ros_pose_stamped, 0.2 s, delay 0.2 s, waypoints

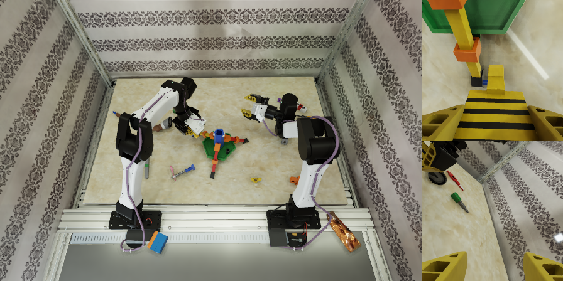R 445 -139 173, 43 90 -5, 62 -26 74, 46. L 380 99 100, -4 -19 -98, -74 66 -10, 49. Camera -173 -11 966, 49 2 -87, 0 -100 -2
right_pose: {position: {x: 0.4447, y: -0.1395, z: 0.1726}, orientation: {x: -0.402, y: -0.601, z: -0.683, w: 0.101}}
right_gripper: {position: 0.0460}
left_pose: {position: {x: 0.3801, y: 0.0992, z: 0.0996}, orientation: {x: 0.404, y: -0.910, z: 0.080, w: 0.058}}
left_gripper: {position: 0.0495}

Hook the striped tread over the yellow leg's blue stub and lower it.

right_pose: {position: {x: 0.4447, y: -0.1395, z: 0.1726}, orientation: {x: -0.403, y: -0.602, z: -0.682, w: 0.102}}
left_pose: {position: {x: 0.3705, y: 0.1243, z: 0.0683}, orientation: {x: 0.409, y: -0.913, z: -0.005, w: 0.001}}
left_gripper: {position: 0.0078}
